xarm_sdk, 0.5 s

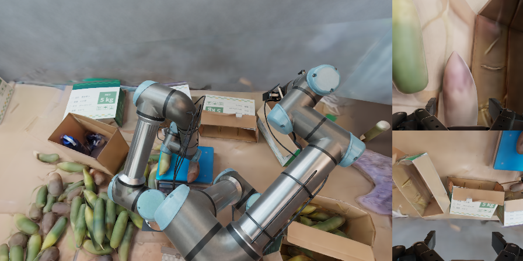R 377 -267 629, 50 1 -86, -2 100 0, 88. L 557 206 59, 45 15 -88, 84 27 47, 84. Camera -160 30 1272, 51 3 -86, 4 -100 -1
right.set_servo_cartesian([377.5, -267.2, 628.8, -179.8, 30.3, -178.7])
right.set_gripper_position(849)
left.set_servo_cartesian([557.4, 206.4, 58.8, 151.9, -0.2, 107.7])
left.set_gripper_position(814)

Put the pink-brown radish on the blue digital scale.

right.set_gripper_position(850)
left.set_servo_cartesian([564.1, 207.6, 45.7, 151.9, -0.2, 107.5])
left.set_gripper_position(811)
